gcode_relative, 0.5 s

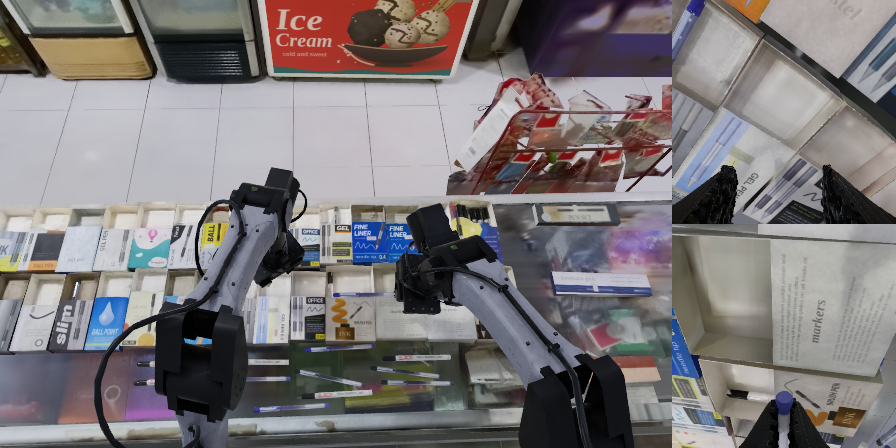R 342 -95 102, 15 25 -96, -99 2 -15, 8. L 392 141 92, -4 3 -100, 56 -83 -5, 44. Camera 40 48 934, 48 -3 -88, -4 -100 1

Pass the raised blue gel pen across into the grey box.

T1 G91 G1 X16.0 Y30.0 Z0.0 A0.3 B-0.5 C2.1 S0.0
T2 G91 G1 X-3.7 Y-23.0 Z10.9 A1.3 B0.2 C17.1 S44.1
